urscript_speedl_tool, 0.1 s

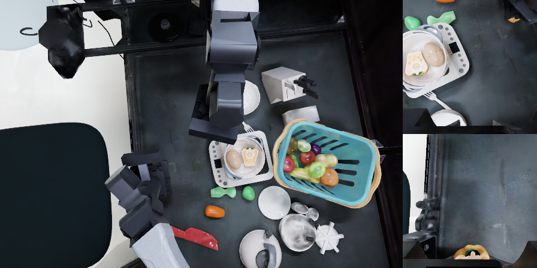R -134 686 -70, -4 92 40, 99 -1 14, 46. L 36 560 134, -10 93 -34, -97 -3 22, 50. Camera 704, 0 99 12, 100 0 0

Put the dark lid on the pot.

speedl(in_tool([0.040, 0.033, -0.107, 0.00, 0.00, 0.00]), a=5) # right
rq_move(113) # right
speedl(in_tool([-0.101, 0.101, -0.039, -0.07, 0.02, 0.33]), a=5) # left
rq_move(82) # left
